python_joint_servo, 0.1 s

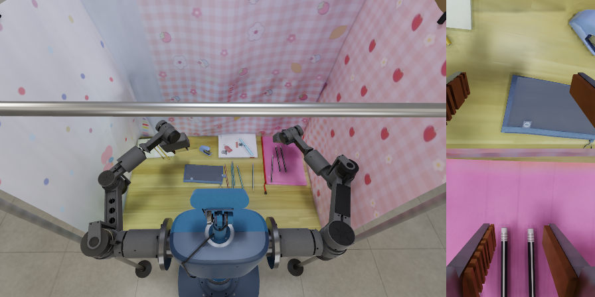R joints 0 69 -45 -103 -61 -153, 646 -380 72, 44 2 -90, 0 -100 -2, 31. L joints -13 78 -56 -92 81 -56, 539 214 129, 21 -13 -97, 18 -97 17, 68. Camera -172 3 1196, 56 -2 -83, -1 -100 2
right.servo_j([0.000, 1.199, -0.787, -1.799, -1.060, -2.665])
right.gripper.move(0.031)
left.servo_j([-0.230, 1.366, -0.976, -1.610, 1.418, -0.972])
left.gripper.move(0.068)

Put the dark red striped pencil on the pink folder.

right.servo_j([0.050, 1.244, -0.754, -1.743, -1.131, -2.679])
right.gripper.move(0.045)
